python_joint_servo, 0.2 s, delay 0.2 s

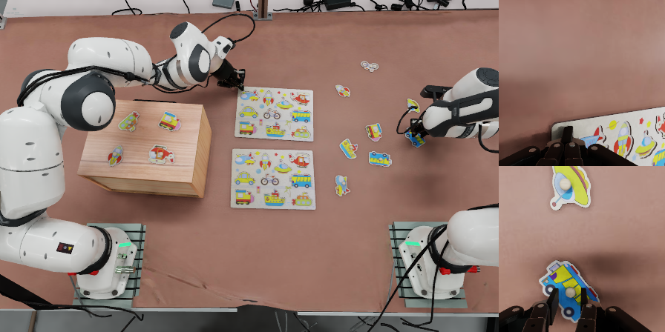R joints -8 8 3 -155 -2 164 2, 400 -562 28, 1 0 -100, -13 -99 0, 29. L joints -11 52 -23 -90 -20 151 -6, 615 88 20, -1 -50 -86, -1 -86 50, 0. Camera -52 39 1041, 31 2 -95, 0 -100 -2
right.servo_j([-0.147, 0.144, 0.045, -2.709, -0.027, 2.862, 0.043])
right.gripper.move(0.029)
left.servo_j([-0.186, 0.916, -0.397, -1.573, -0.353, 2.636, -0.112])
left.gripper.move(0.000)

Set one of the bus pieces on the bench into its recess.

right.servo_j([-0.143, 0.199, 0.037, -2.685, -0.041, 2.886, 0.051])
left.servo_j([-0.198, 0.945, -0.387, -1.558, -0.346, 2.646, -0.112])
